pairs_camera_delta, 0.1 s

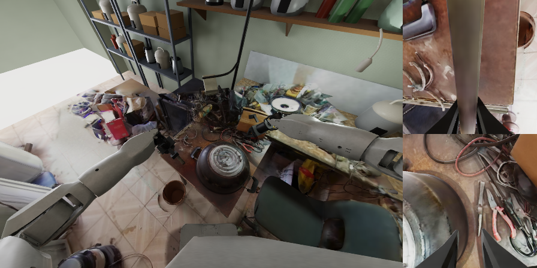R 312 4 833, -43 37 82, 82 -22 53, 26. L -196 104 836, 19 43 88, -71 68 -18, 19. Base. Head 0 54. Camera 837, -1 -59 -80

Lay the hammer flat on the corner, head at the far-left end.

R: position x=+15 y=+16 z=+13 rotation rx=+1.3 ry=+5.8 rz=-3.3 grip=-1 | L: position x=-6 y=+13 z=+15 rotation rx=-4.8 ry=-5.6 rz=+0.8 grip=-19
